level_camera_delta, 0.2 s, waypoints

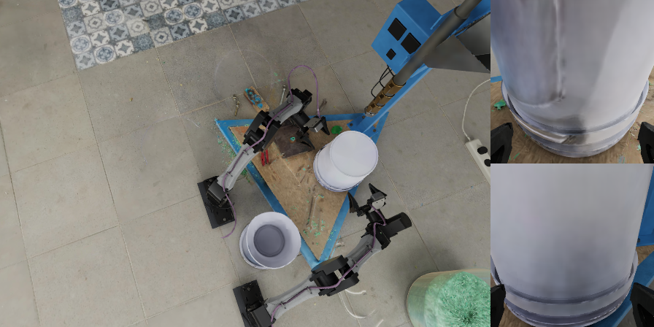R 464 1164 216, -35 16 92, 93 -2 36, 89. L 315 1162 435, 68 26 -69, -71 0 -70, 88. Camera 1262, 0 96 27, 100 0 0

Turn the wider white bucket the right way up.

R496499497500498506501 L501497498497499500501
